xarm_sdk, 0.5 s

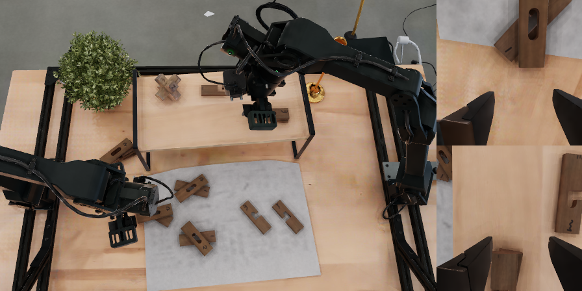R 165 -47 207, 2 28 -96, 99 9 5, 45. L -46 232 74, -1 -4 -100, -97 -24 1, 46. Camera -201 26 926, 35 -2 -94, -2 -100 1
right.set_servo_cartesian([165.2, -47.0, 206.8, 177.0, -16.3, 96.2])
right.set_gripper_position(484)
left.set_servo_cartesian([-45.6, 231.9, 73.8, 179.2, -2.1, -76.0])
left.set_gripper_position(491)

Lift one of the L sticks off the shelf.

right.set_servo_cartesian([188.8, -44.0, 203.7, 179.1, -17.8, 93.1])
right.set_gripper_position(486)
left.set_servo_cartesian([-49.4, 218.8, 65.2, 179.9, -0.2, -76.2])
left.set_gripper_position(484)
